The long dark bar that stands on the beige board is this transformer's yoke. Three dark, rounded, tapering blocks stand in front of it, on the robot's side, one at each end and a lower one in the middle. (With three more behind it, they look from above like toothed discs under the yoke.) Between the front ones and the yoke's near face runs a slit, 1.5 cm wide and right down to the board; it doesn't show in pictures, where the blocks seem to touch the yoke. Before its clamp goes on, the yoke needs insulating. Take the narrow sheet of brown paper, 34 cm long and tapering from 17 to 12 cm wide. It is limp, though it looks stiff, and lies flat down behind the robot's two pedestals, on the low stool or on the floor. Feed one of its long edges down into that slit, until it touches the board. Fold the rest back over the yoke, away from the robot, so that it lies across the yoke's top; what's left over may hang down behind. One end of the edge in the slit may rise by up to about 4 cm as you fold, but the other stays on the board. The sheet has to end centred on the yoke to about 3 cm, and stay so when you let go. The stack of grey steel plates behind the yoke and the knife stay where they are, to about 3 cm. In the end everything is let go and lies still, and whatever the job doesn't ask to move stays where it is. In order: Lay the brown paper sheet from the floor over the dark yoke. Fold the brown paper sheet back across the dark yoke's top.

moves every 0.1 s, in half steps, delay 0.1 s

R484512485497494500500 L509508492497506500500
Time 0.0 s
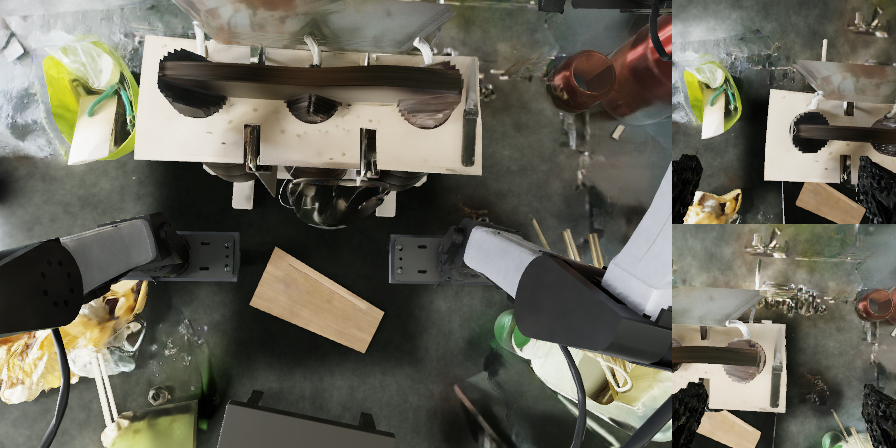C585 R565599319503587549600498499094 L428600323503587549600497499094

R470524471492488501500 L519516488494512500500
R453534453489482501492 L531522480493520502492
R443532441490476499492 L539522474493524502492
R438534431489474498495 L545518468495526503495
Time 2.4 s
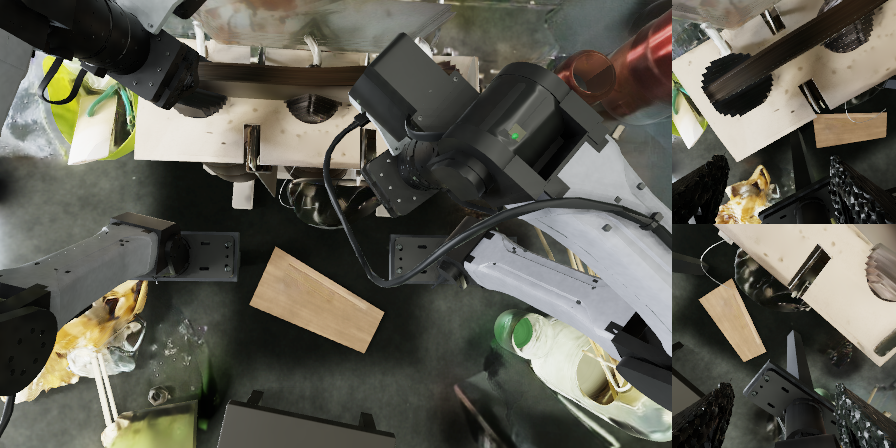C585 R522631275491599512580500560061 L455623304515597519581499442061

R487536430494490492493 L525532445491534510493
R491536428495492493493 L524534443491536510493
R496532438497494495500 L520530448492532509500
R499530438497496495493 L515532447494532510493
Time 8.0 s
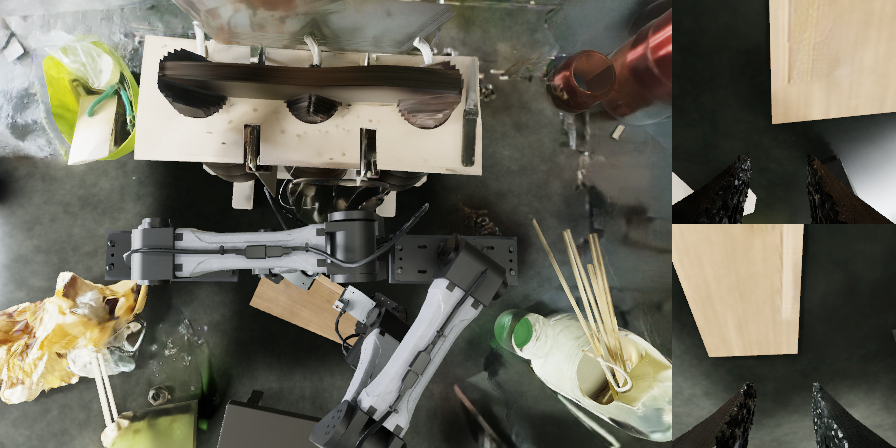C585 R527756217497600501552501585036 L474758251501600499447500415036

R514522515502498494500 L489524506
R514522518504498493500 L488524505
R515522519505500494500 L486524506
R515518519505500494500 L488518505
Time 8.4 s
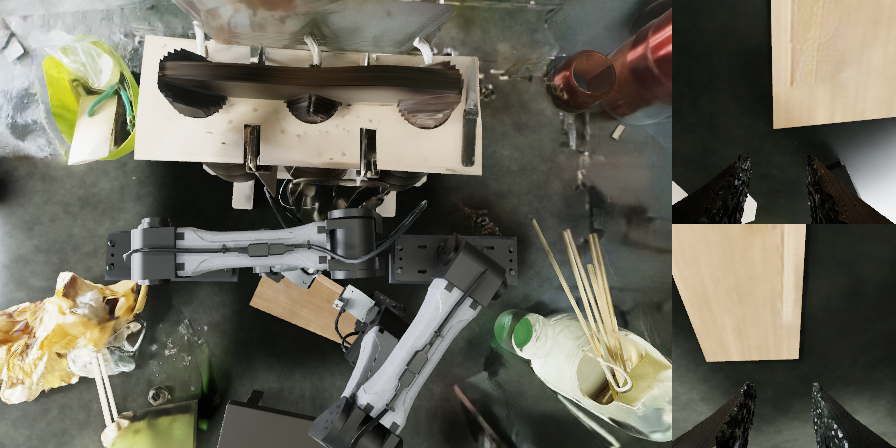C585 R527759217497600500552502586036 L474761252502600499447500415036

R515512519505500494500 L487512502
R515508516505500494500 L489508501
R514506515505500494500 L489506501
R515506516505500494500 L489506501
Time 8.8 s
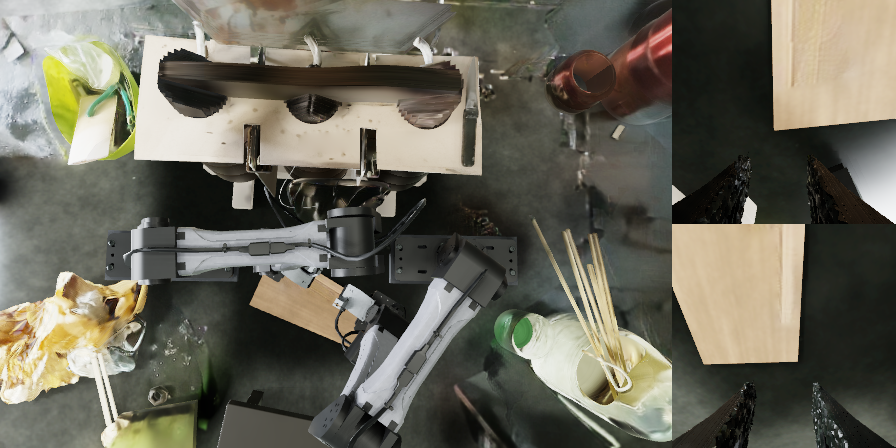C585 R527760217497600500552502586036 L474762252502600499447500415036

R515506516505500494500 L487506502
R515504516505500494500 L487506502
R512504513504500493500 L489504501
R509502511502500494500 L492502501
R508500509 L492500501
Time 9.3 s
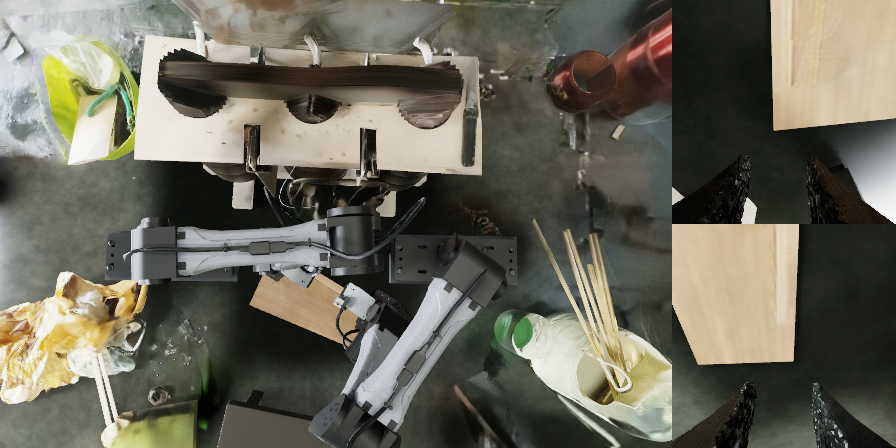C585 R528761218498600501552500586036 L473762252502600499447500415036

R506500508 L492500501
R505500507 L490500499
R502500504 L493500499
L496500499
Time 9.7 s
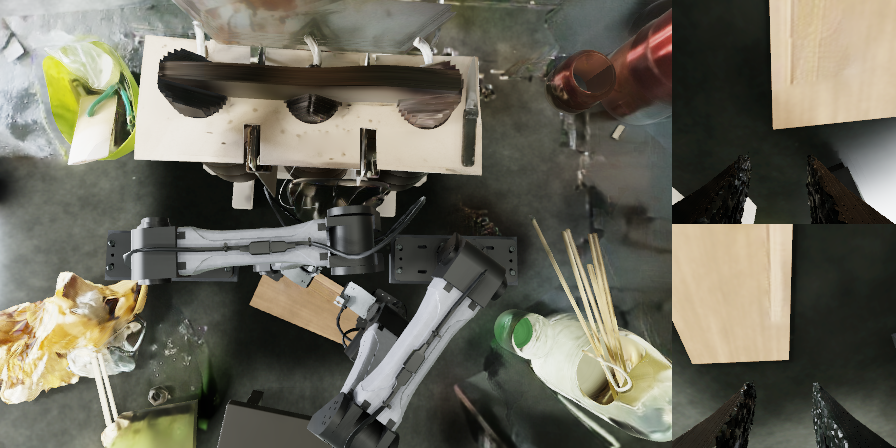C585 R529761219500600502551499586036 L473762252501600499447500415036

hold
hold
hold
hold
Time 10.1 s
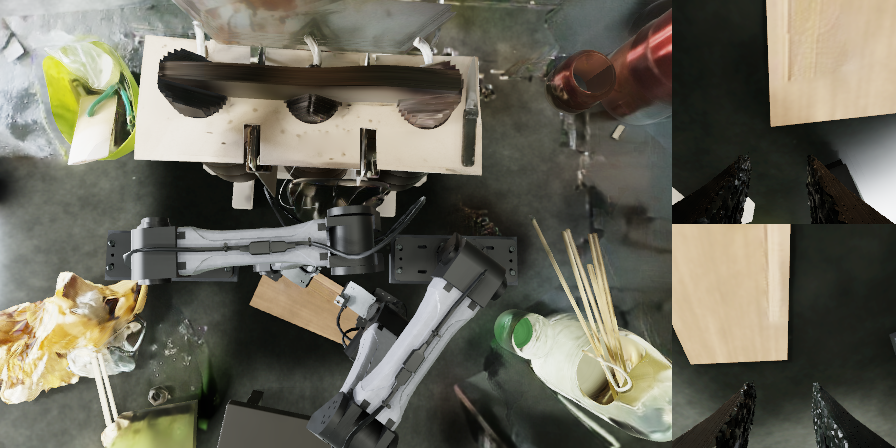C585 R529761219500600502551498586036 L472762252500600499447499415036

hold
R500506500 L501506501
R500510500 L501512501500502497500
R500516497 L500516500
R498516496 L499516501
R497516495500502500500 L509516502
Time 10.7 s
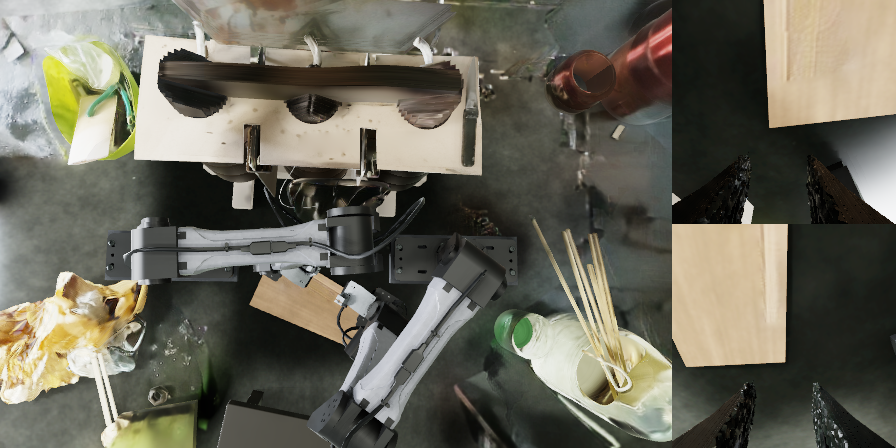C585 R529762220500600502551498586036 L471764252499600499446499416036

R500516497 L511518502
R501518499 L510518504
R503518500 L504518504501502499500
R501518499501504501500 L503516503
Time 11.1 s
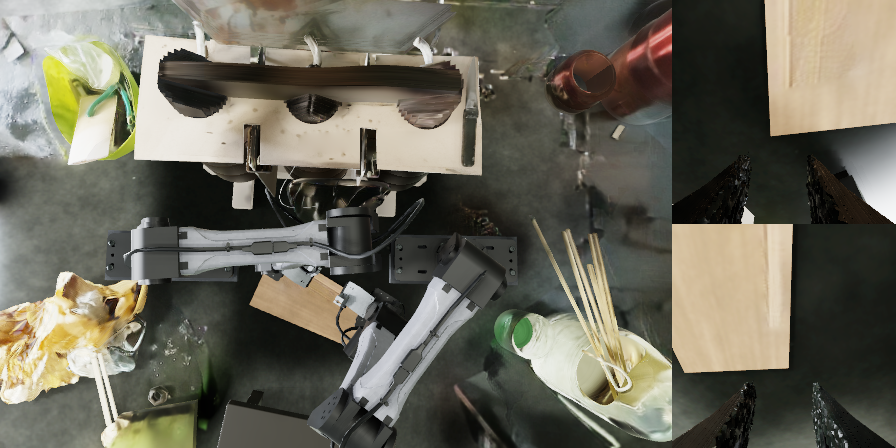C585 R529766219500600502551498586036 L472768252500600499446500416036

R500516497 L503516503
R500516497 L499516501500504500500
R500516497 L497518503
R501516499 L497518503
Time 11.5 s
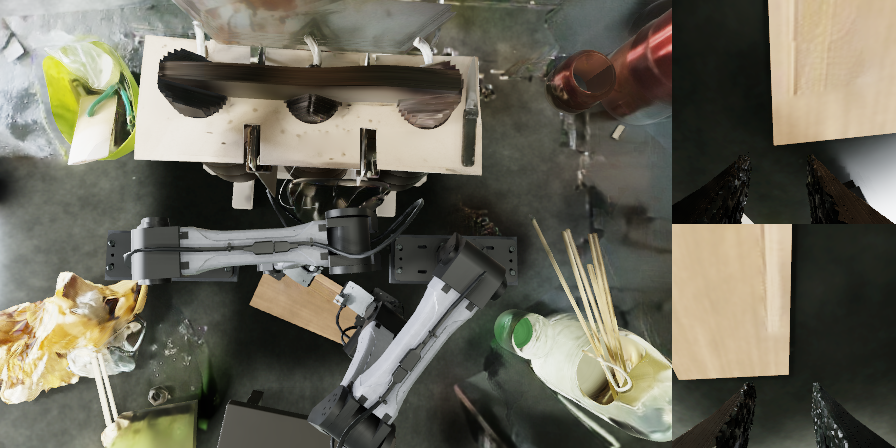C585 R529768219500600502552498585036 L473771253501600500445500416036

R500518497 L497518503
R500518497500504500500 L499516501
R501518499 L497516503
R501516499 L496518502499504501500
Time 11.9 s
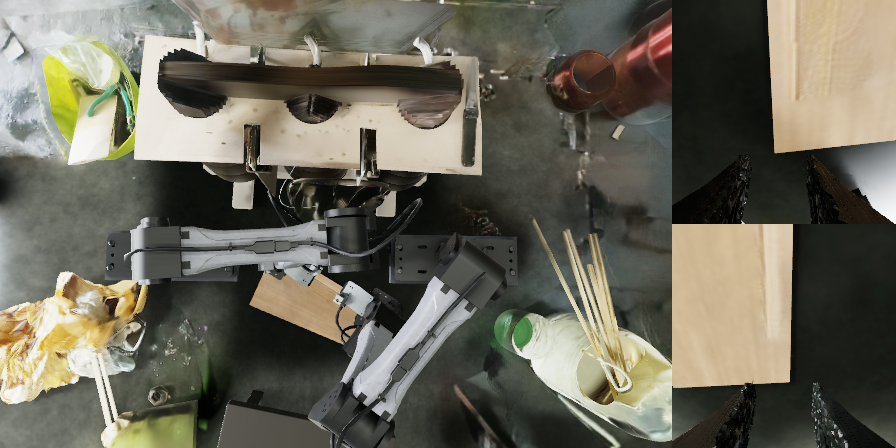C585 R529771219500600502552498585036 L474773253501600500445500417036

R501516499501504501500 L497518503
R500516497 L496518502
R500516497500506500500 L496516502
R501516499 L496516502
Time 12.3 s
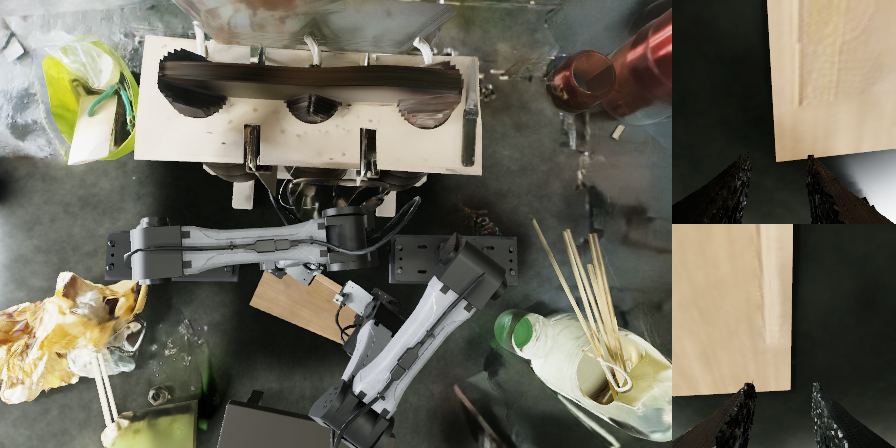C585 R528774219500600502553498585036 L474777253501600500444500417036

R501516499 L497516503
R503518497 L497518503
R503518497 L497518503500504503500
R503516497501506501500 L496518502
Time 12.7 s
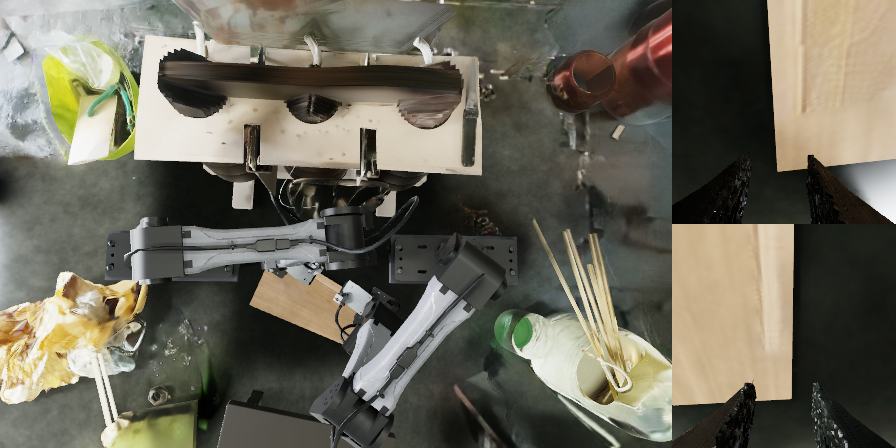C585 R528777219500600502553499585036 L474780254501600500444500417036

R501516499 L496516502
R501518499 L494516500
R501518499 L492518501
R503518500 L493518499
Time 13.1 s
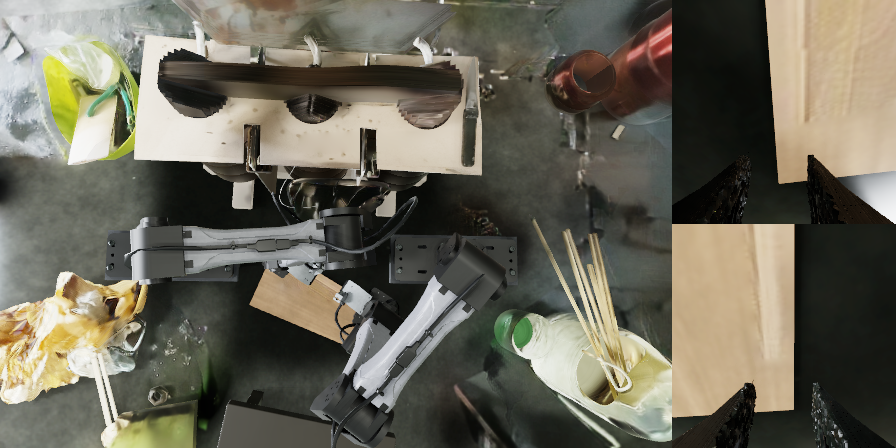C585 R528780219500600502555499584036 L474782254501600500443500418036

R503518500 L494518500
R501516499 L494514500
R501514499 L497514500
R501510499 L494510500
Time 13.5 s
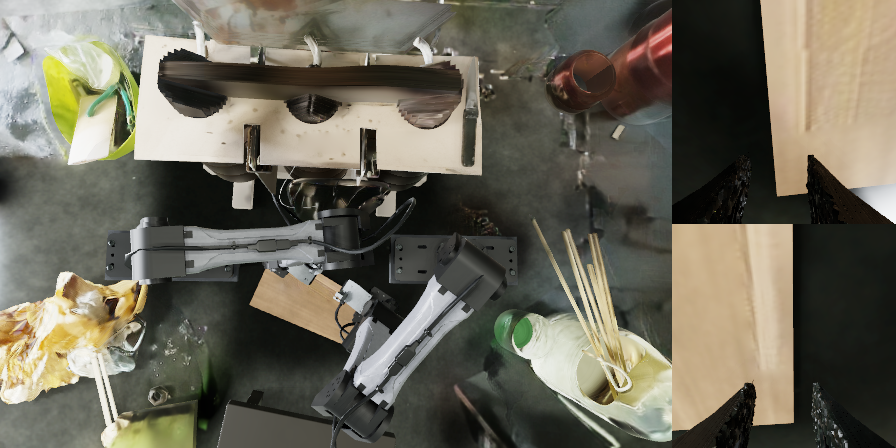C585 R529783219500600502555498584036 L474785254500600500443500418036

R501510499 L494510500
R501510499 L494508500
R500510497 L496510502
R501510499 L497510500
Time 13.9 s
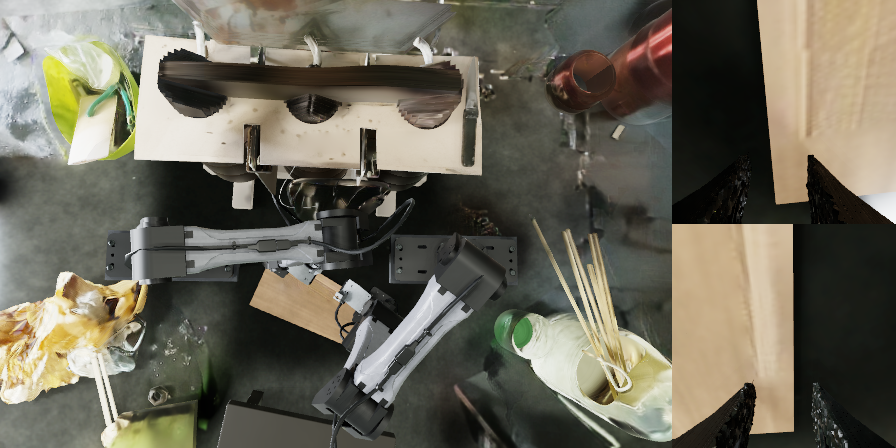C585 R529784219500600502555498584036 L474787254500600500443500418036

R501508499 L497510500
R500500500500500500500 L500500500
L500500500
L501498501
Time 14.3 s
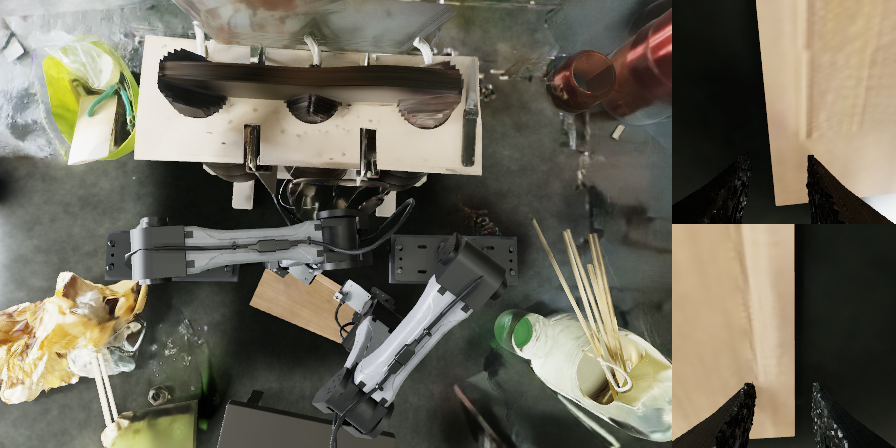C585 R529785219500600502555498584036 L474787254500600500443499418036

L501496501
L501494501
L501492501
L501490501
L501488501
L501486501
L503486500
L503486500
L500484500
R500498500501502501500 L500482500
R500498500501502501463 L500484500500500497464
R500498500501502501463 L508486499500500497464
R503498505503502500486 L516488500500500494487
R501500501501502499492 L514488499500500494491
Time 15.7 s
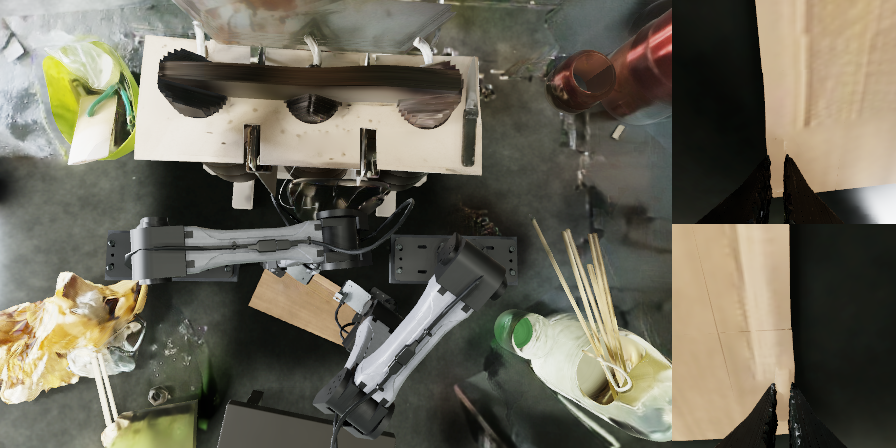C585 R528784219500600501555499584009 L472786254498600500443499418009

R501498501501502499492 L514488499498500496491
R501500501501502499492 L514488499498502496491
L514492499
L513496498
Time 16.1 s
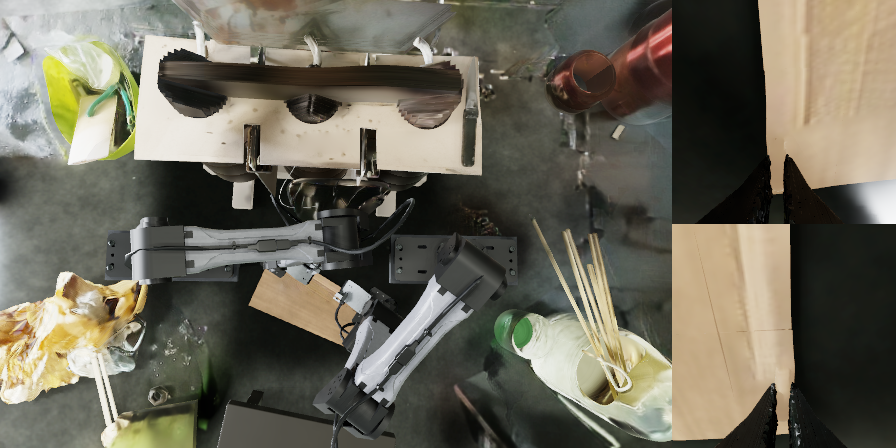C585 R529784219500600501555499584008 L472785254499600500443500418009

L511498499
L511498499
L510498498
L508500497
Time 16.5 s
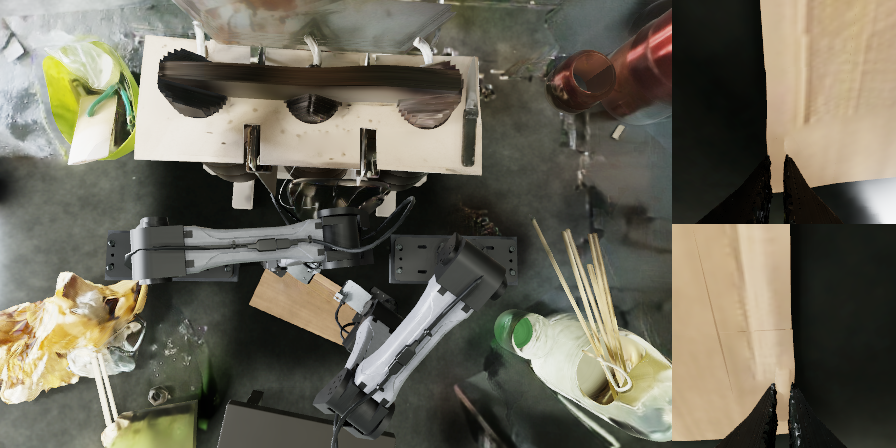C585 R529784219500600501555499584008 L473785254499600500443500418009

L507500495
L505500497
L505500497
R497498503 L505500497
R497498503 L504500496
L504500496
L503500497
L504500498
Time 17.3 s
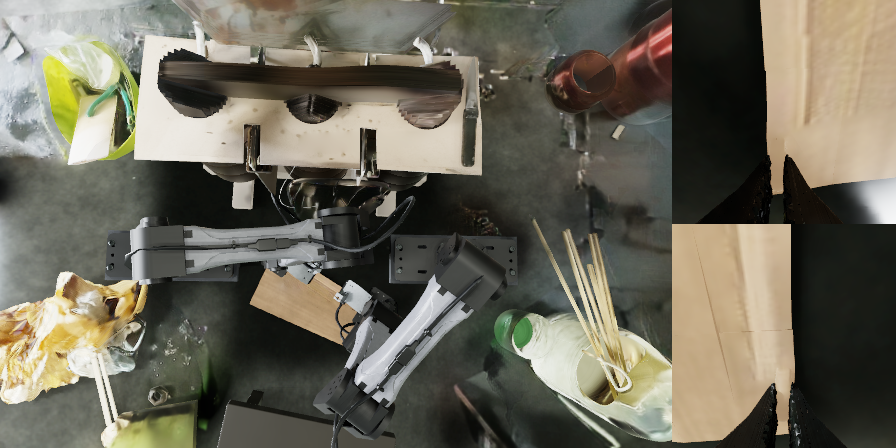C585 R529785218501600501555498584008 L473785254500600501443500418009

L504500498
L503500497
L503500497
L503500497
L503500497
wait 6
R500490503 L501490499
R500482503 L501482499
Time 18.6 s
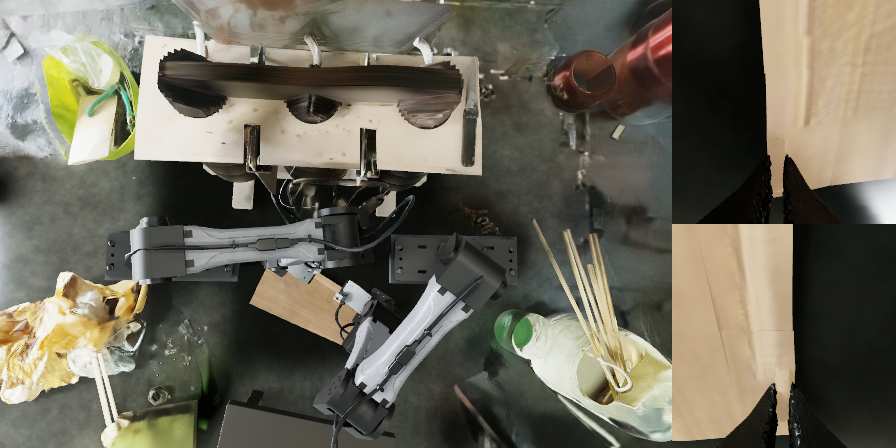C585 R529784218501600501555498584008 L473784254500600500443500418009

R500464503 L501464499
R499454504 L501454501
R500446503 L501446501
R497446497 L503444503
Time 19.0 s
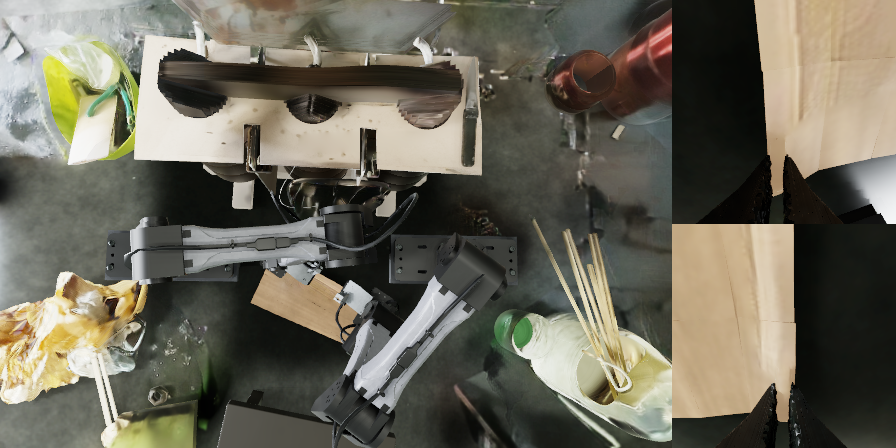C585 R529778219502600503555496583008 L473778253499600498443498418008

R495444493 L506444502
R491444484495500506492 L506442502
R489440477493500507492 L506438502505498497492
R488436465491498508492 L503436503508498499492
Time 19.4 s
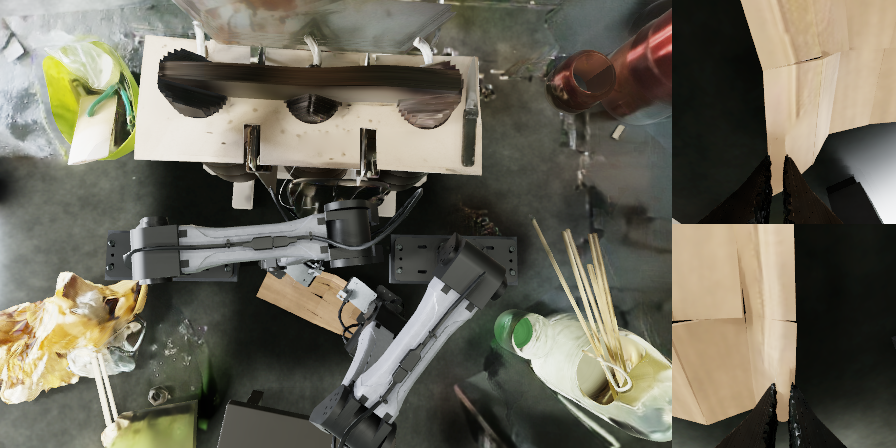C585 R531767222503600508557492582008 L475767252500600496442497418008

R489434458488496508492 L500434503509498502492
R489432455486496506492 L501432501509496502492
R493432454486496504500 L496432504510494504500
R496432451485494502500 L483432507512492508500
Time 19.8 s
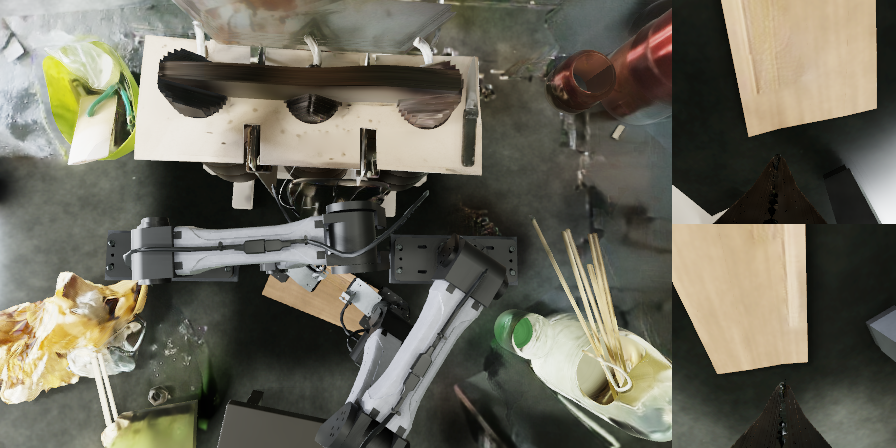C585 R531756222501600509558492581000 L479756250504600494440498420000

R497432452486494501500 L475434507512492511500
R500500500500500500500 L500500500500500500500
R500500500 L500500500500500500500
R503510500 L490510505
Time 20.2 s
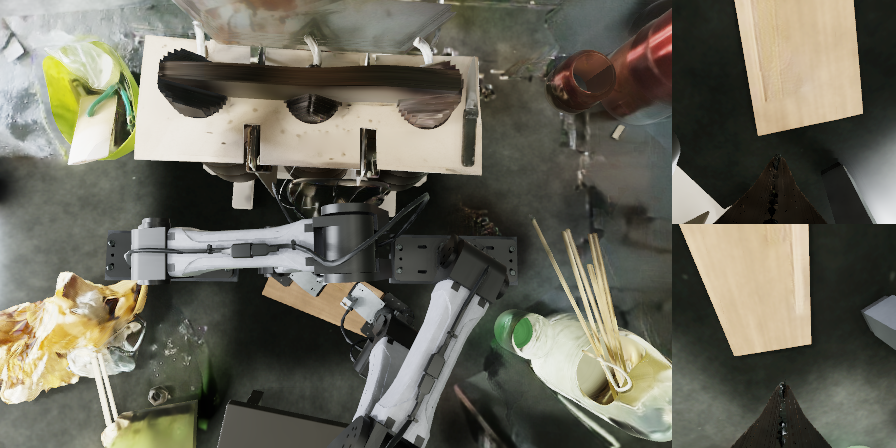C585 R531748220500600509559493580000 L483747248509599492438499421000

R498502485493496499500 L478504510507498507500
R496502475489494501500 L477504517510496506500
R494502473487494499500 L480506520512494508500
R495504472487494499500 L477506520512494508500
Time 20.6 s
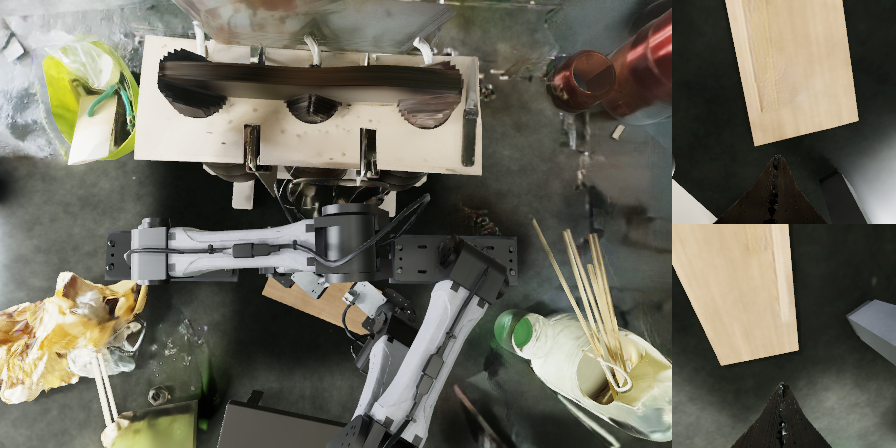C585 R532748223500599513560489579000 L483748246509599488437497422000

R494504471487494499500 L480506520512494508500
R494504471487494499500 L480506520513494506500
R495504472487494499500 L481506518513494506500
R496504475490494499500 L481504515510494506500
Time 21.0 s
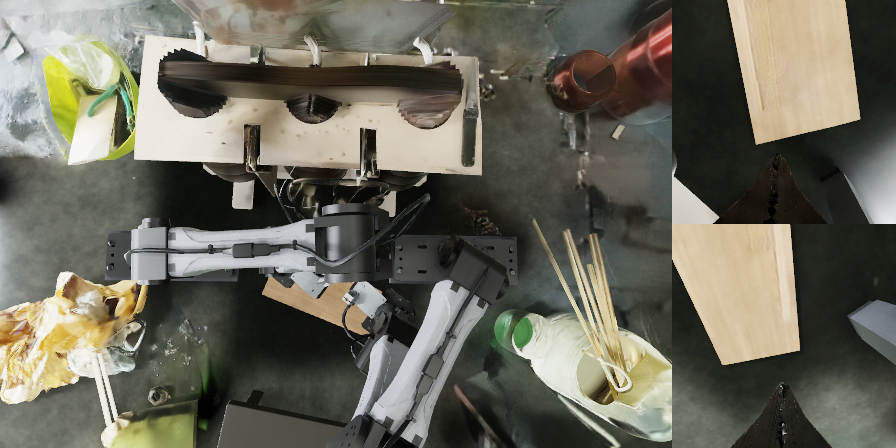C585 R531748222499599512560491580000 L483748247509599490438498422000

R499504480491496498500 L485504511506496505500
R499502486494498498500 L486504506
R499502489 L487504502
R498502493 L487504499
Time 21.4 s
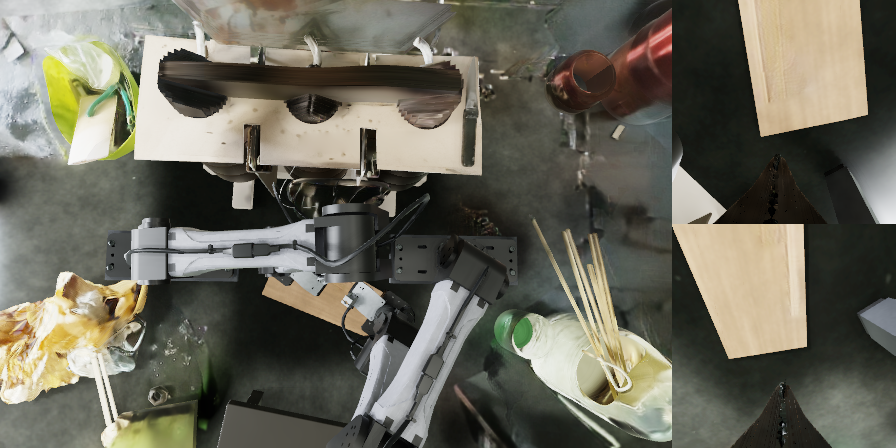C585 R531748221500600509558493581000 L483748249509599494439501421000

R497502495 L489504498
R497502495 L491502498
L496500499
hold
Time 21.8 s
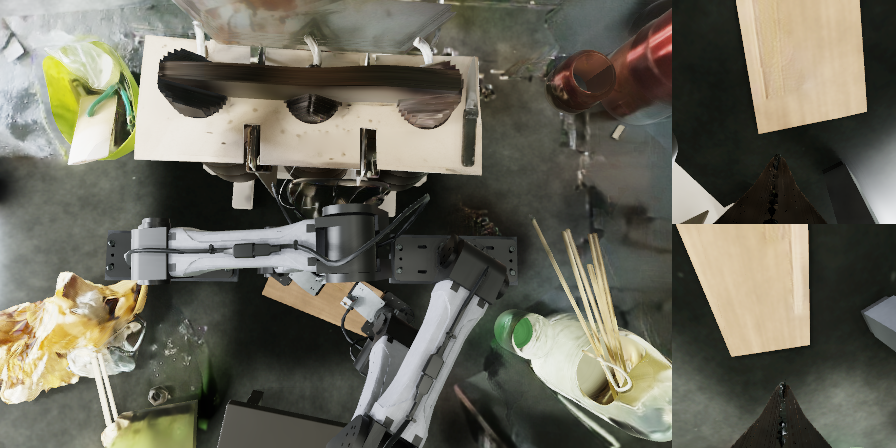C585 R531749219500600508558494581000 L482748249508600494439500421000

hold
hold
hold
hold
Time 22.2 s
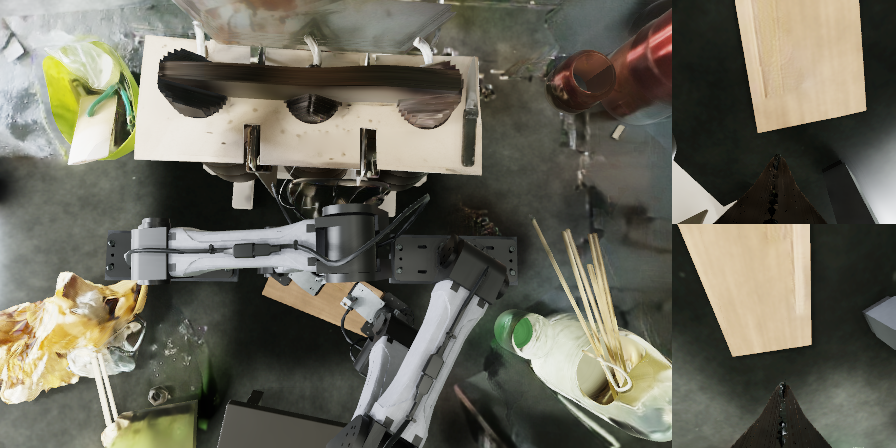C585 R531749219500600508558494581000 L481748249507600494439500421000

hold
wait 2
R503510503500498500514 L497512503503498500514
R506522502497496500507 L491524508506494500507
R510544504494492500511 L484548518513490501511
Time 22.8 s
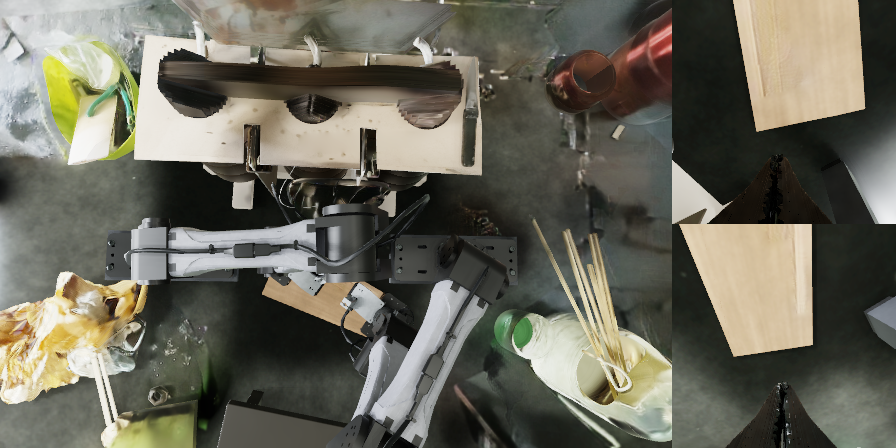C585 R530749218499600506558496581008 L478749249504600494440498420009

R519562512493488499506 L490566529522484496506
R523572513491484498514 L509576538526482491514
R522570506489484498509 L516574539528482487509
R517568499487484499511 L526570539526484486510
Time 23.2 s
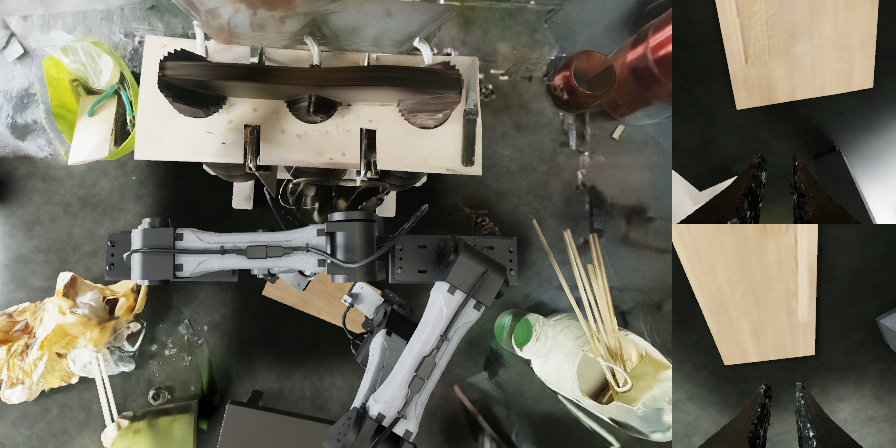C585 R532760220500600504555497583022 L470760253498600503445501416022

R516564500487486499507 L529566539523486486506
R514544502492488501500 L533546532518490486500
R515538508496490499500 L536540529515492486500
R515536508496492499500 L536536529511494488500
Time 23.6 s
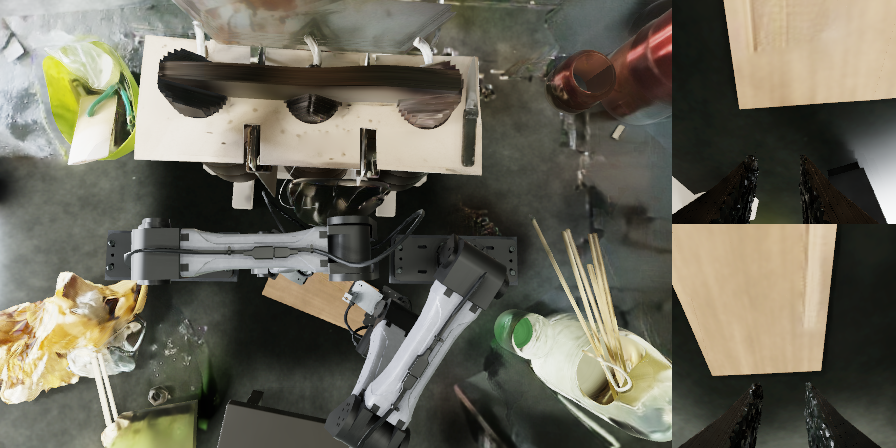C585 R533768220499600499552501585028 L470769256498599510448508415028

R515540510496492499500 L537538530511494488500
R518528516500492497500 L530526527509496490500
R518522519500494497500 L525522523508500491500
R515520513500494497500 L525522520507502493500
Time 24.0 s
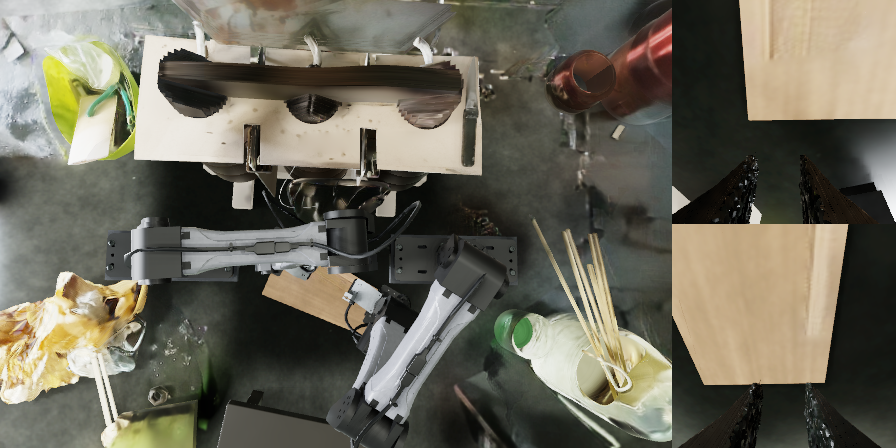C585 R534772219499600498551503586028 L471773258500599512451510413028

R515524516 L527524521507502493500
R518524519 L527522521507502493500
R517522520 L524520521507502495500
R518522522 L521520521507502495500
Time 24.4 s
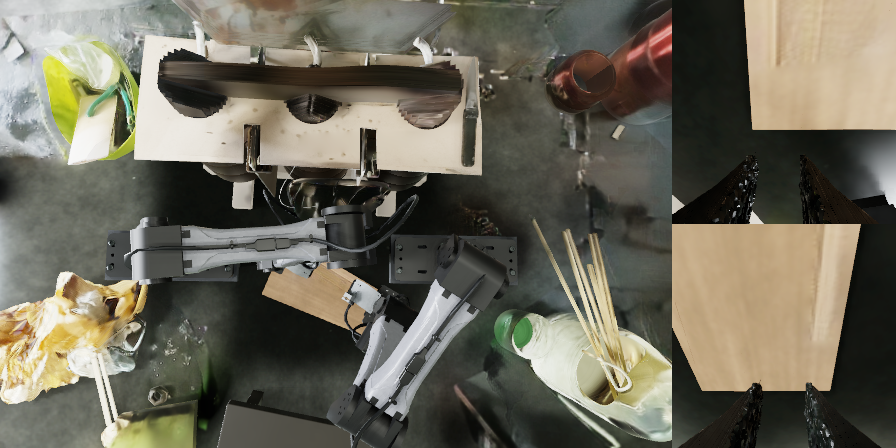C585 R534775219499600497550504586028 L473776259502599512451511413028

R518518522 L518518519505502497500
R518514522 L512514516505500497500
R517508520 L509510514
R517506520 L509508511
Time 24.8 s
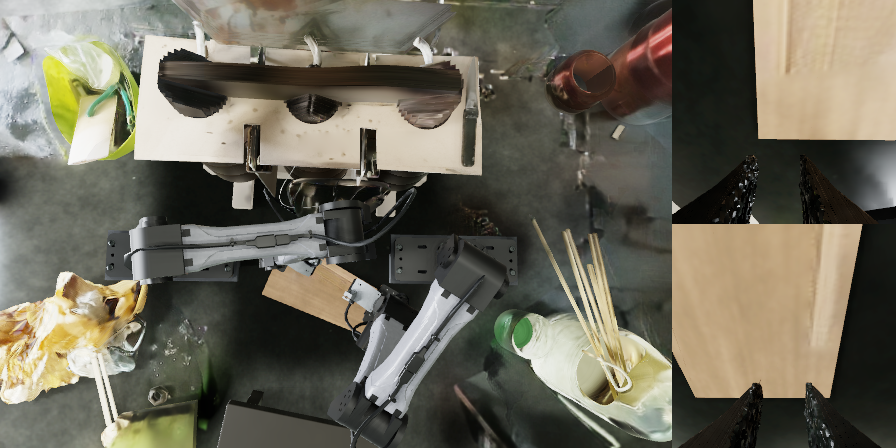C585 R534777219499600497550504586028 L474778260502599512451512414028

R517506517 L511506512
R517506517 L513506512505502497500
R514506515 L513506512505502497500
R509504508 L512504511
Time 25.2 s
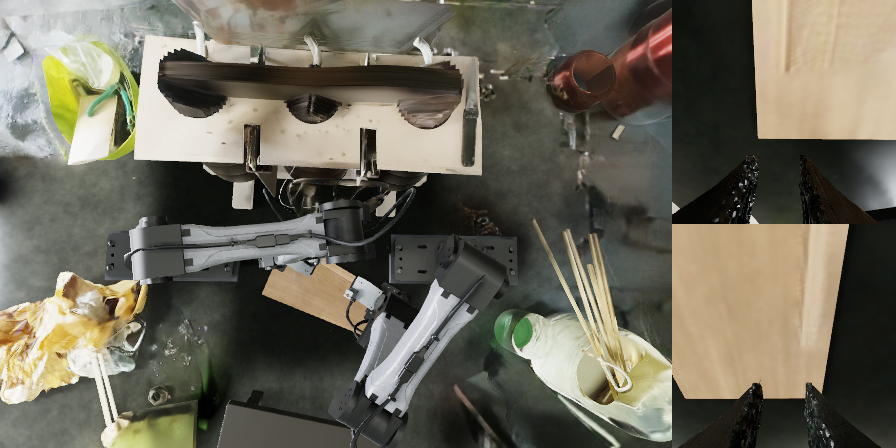C585 R535777221500600498550502587028 L474778261503599513451512414028

L506502508
R498500496 L503500505
R498500496
hold
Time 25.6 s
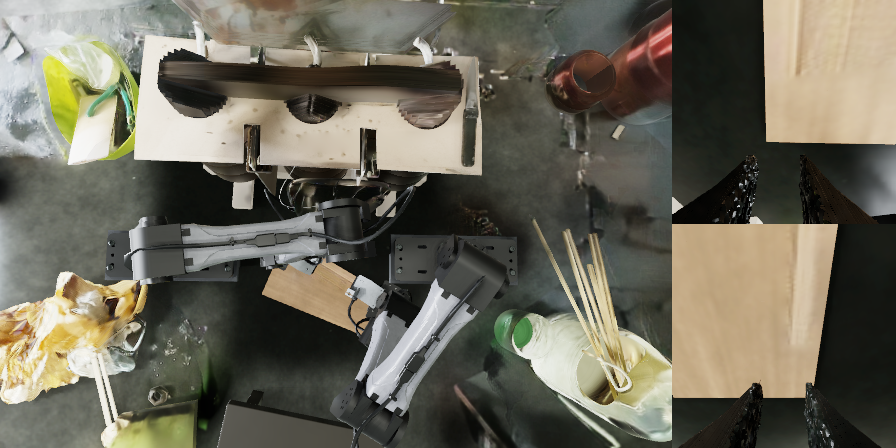C585 R536778222500600498549502587028 L475778262503599514451514414028

hold
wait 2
R500502506 L507504498
R501506508501502501500 L511508496497500497500
R501508511504502501500 L514510496
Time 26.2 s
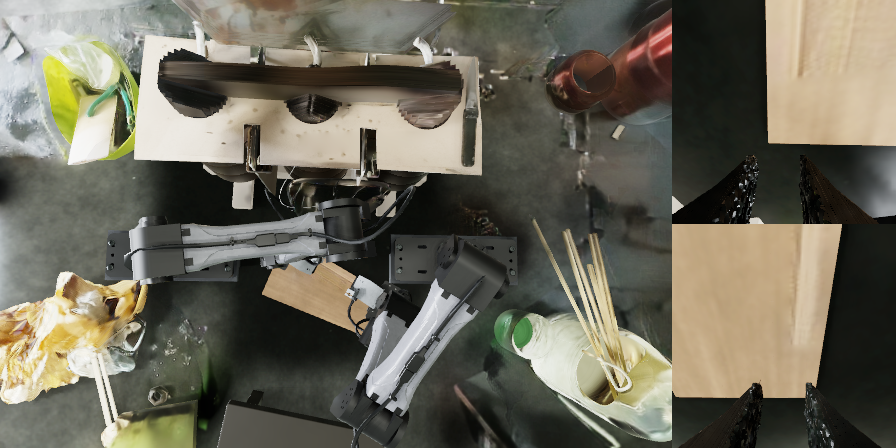C585 R536778222500600498549502587028 L476779262504599515451514414028

R501506511 L505508494
R499506513 L504508493494500500500
R501508517506504502500 L501510490493502502500
R503510521507504501500 L502512489493502502500
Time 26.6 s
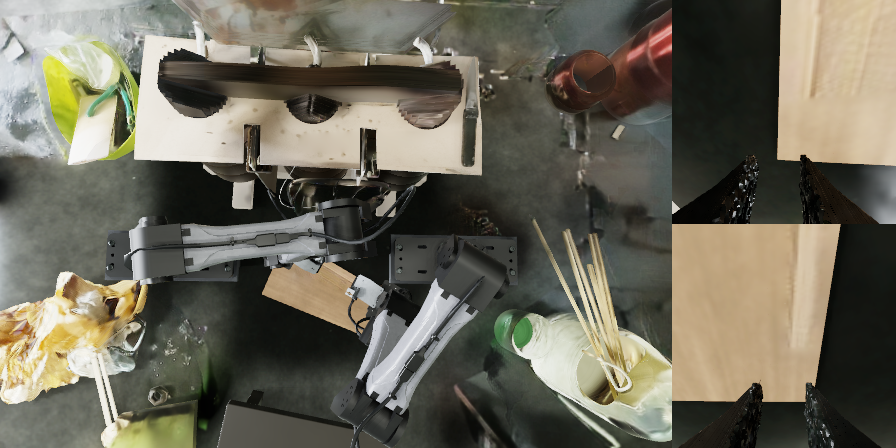C585 R536779223500600498549502587028 L479780263506599515451516414028

R500506516507504501500 L499510489493502502500
R497506516506504502500 L501508487493502502500
R498506520509504502500 L499510486490502502500
R500508524509506502500 L503512484489502501500
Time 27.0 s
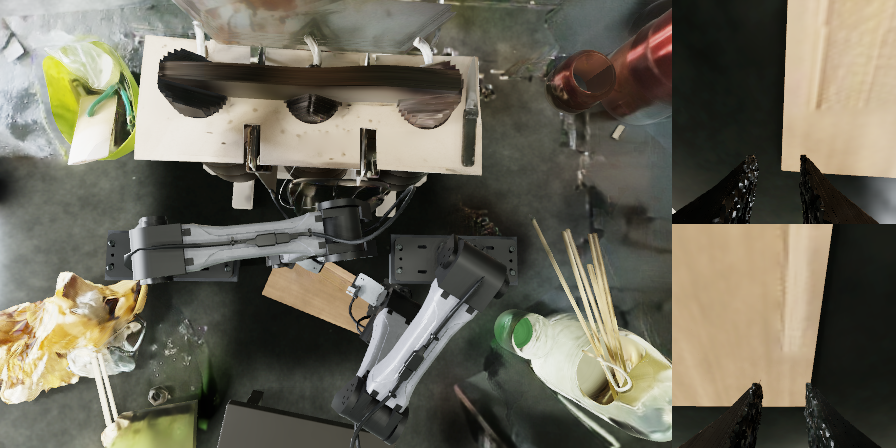C585 R537780223500600498549502587028 L480781263507599515451517415028

R500506524509506502500 L500510484490502502500
R497508521509506502500 L498512487490502502500
R495512517509506502500 L495514490492502503500
R495512514507504504500 L494514492492502503500
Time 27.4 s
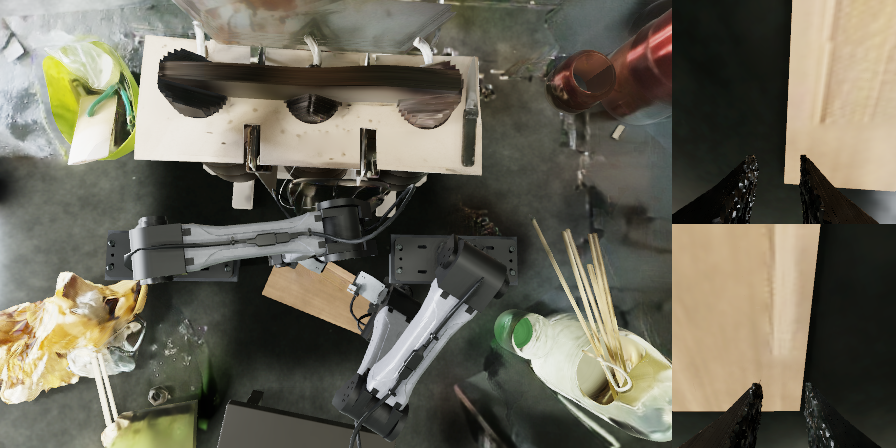C585 R537781224501600498549501587028 L482783263508599514450516415028

R497510519509504502500 L491512489492502503500
R499508523510506501500 L491510486492502503500
R497510521510506501500 L492512485492500503500
R498510520510504501500 L494512486492500503500
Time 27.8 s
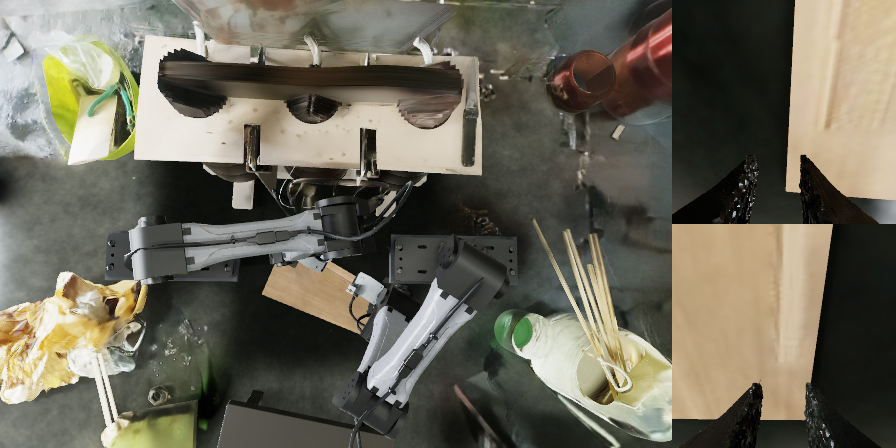C585 R537783223500600497549502587028 L482785263508599514450516415028

R499510523511504502500 L494512486492500503500
R500508524511504502500 L492510485492500503500
R502508525511504502500 L491510486492500503500
R499510526511506502500 L491512486492500503500
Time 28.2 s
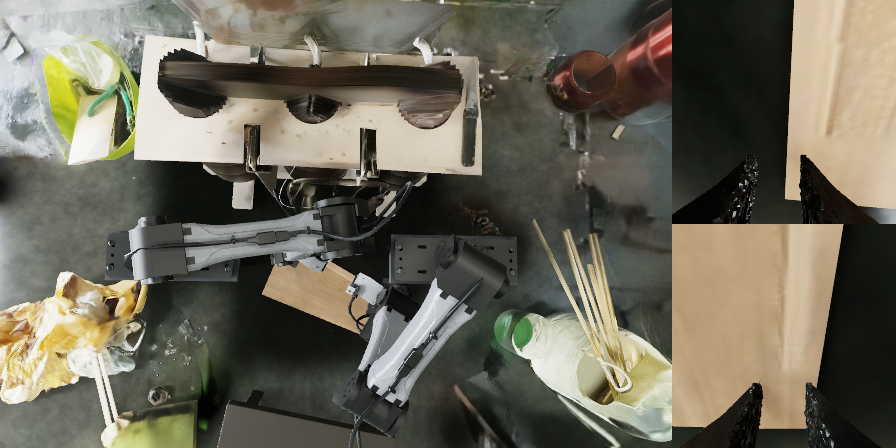C585 R537785223500600497549502587028 L482786263508599514450516415028

R500500500500500500500 L500500500500500500500
L500500500
L500498500
R499496501 L504498498
R499494501 L504496498
R499492501 L503494497
R499490501 L504492498
R499488501 L503490497
R500488503 L503488497
R500488503 L503486497
R500490503 L504484498
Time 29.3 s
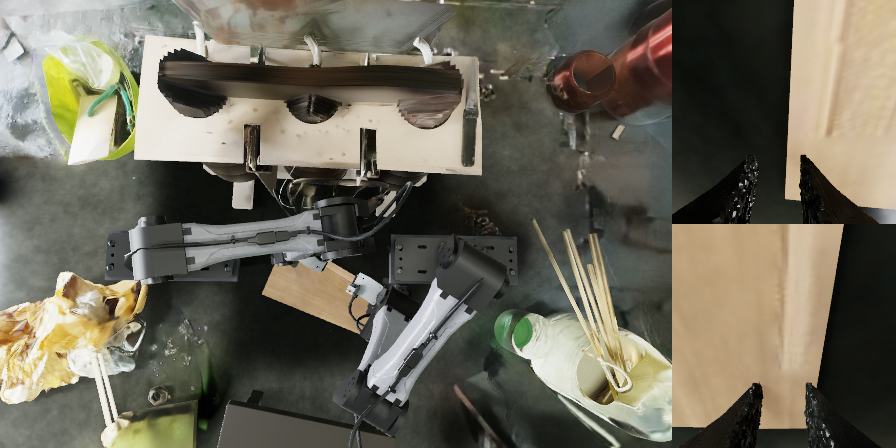C585 R537785223500600497548503587028 L482786263508599514450516415028

R499490501 L503484497
R499484504 L503480497
R499480504 L503474497
R495482506504504501500 L508476494496500499500
